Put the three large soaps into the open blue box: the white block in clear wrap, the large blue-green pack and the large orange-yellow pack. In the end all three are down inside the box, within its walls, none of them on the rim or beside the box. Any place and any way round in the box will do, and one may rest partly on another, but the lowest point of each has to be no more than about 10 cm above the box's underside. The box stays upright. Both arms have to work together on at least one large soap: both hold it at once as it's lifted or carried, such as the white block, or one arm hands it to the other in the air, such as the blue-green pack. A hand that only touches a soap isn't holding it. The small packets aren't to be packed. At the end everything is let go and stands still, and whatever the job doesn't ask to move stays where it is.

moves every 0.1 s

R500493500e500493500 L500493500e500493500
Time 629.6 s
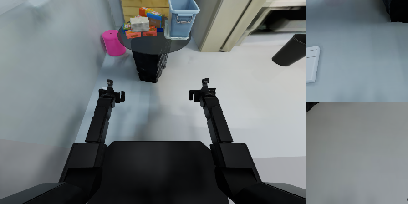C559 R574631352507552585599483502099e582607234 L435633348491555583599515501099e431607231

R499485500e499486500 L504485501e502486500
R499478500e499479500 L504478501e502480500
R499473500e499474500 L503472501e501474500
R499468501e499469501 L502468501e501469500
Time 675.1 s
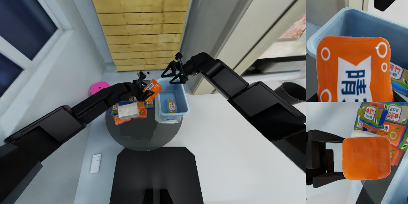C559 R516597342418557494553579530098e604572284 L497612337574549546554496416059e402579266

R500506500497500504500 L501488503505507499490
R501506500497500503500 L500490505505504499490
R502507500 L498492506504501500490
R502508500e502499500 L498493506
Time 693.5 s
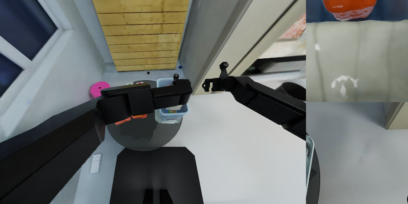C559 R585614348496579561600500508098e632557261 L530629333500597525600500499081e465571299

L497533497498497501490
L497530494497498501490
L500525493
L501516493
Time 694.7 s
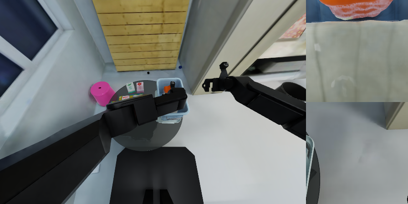C559 R585614348496579561600500508098e632557261 L528644334498597524600501503081e468580292

L502508492
L503506493
L503505492
L503505492
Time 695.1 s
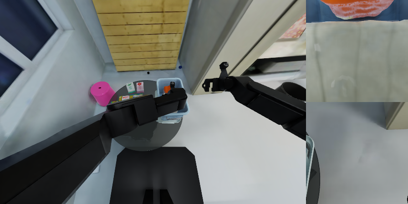C559 R585614348496579561600500508098e632557261 L528645334498597524600501503081e468580291

L503505492
L503504493
L502503496
L501502497
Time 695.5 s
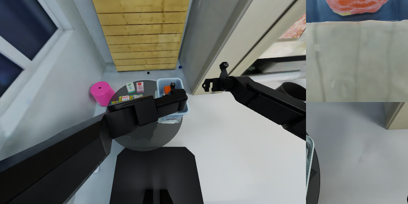C559 R585614348496579561600500508098e632557261 L529645332498597523600501503081e469581291

L500502498
L500502498
L500502498
L500501498
hold
L500501499500500500516
L500501499500500500516
L500501500500500500514
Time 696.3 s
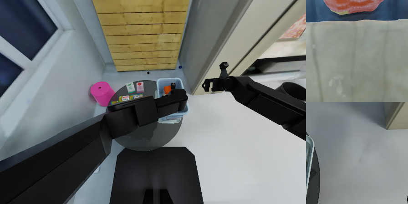C559 R585614348496579561600500508098e632557261 L530645332499597524600500503094e469581291

L498502501
L496503501
L496503501
L496502501
L497486501
L497471501
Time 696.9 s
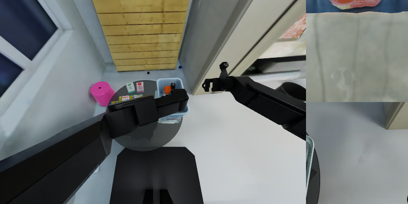C559 R585614348496579561600500508098e632557261 L530643330498598521600501504095e468579292

L502454505503507499500
L498449508505512499500
L494450507506514500500
L493451505505515500500
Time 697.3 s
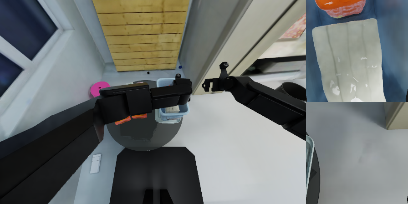C559 R585614348496579561600500508098e632557261 L531624331503597523599499489095e462569300

L480458504508514498500
L465465504511513497500
L454477501510510498500
L457483500509508499500
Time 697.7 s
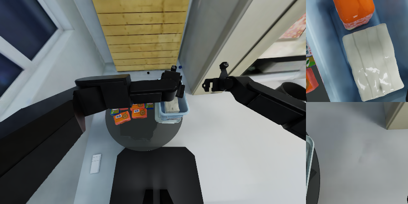C559 R585614348496579561600500508098e632557261 L519612332510594533597498475095e446563304

L468482500509508498500
L479487499506506498500
L480490500505504499500
L481490501505503499500
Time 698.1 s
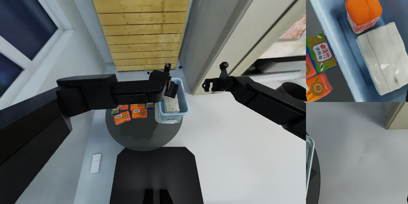C559 R585614348496579561600500508098e632557261 L512608331515591539594498467095e435561302

L479490502505503499500
L481491503504502499500
L485492503503501499500
L488492503503501499500
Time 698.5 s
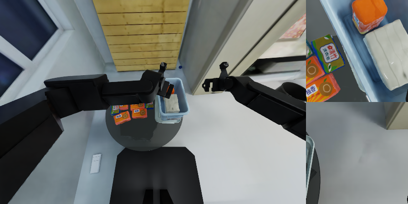C559 R585614348496579561600500508098e632557261 L507606331517589541593499463095e428560301

L488493504503501499500
L488493504503500499500
L487493504503500499500
L489494503503501499500
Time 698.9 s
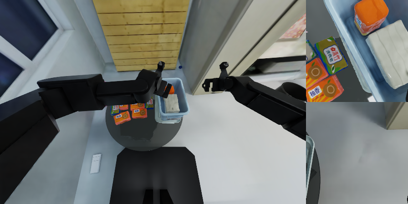C559 R585614348496579561600500508098e632557261 L505604331519588543592499461095e425560300

L490495503
L493496503
L495497503
L496497503
L496497503
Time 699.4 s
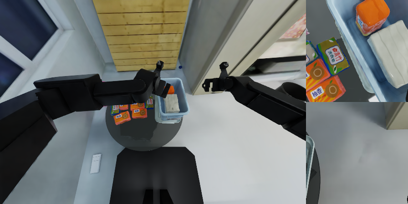C559 R585614348496579561600500508098e632557261 L504604331520588544592499460095e423559299

L495497503
L496498502
L497500502
hold
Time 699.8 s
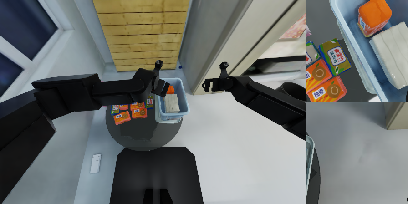C559 R585614348496579561600500508098e632557261 L502603332520587545592499461095e422559299

hold
hold
hold
hold
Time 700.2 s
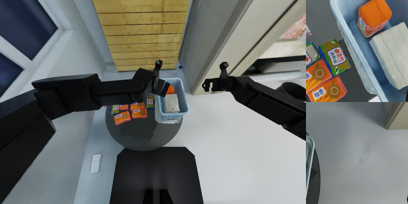C559 R585614348496579561600500508098e632557261 L503603332520587545592499461095e422559299

hold
hold
hold
hold
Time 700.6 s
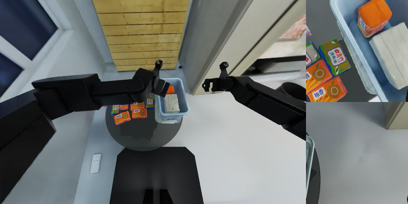C559 R585614348496579561600500508098e632557261 L503603332520587545592499461095e422559299

hold
hold
hold
hold
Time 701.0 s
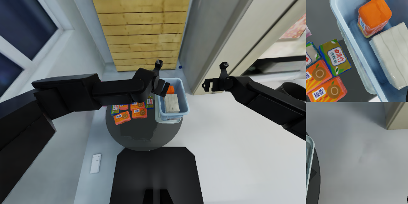C559 R585614348496579561600500508098e632557261 L503603332520587545592499461095e422559299

done
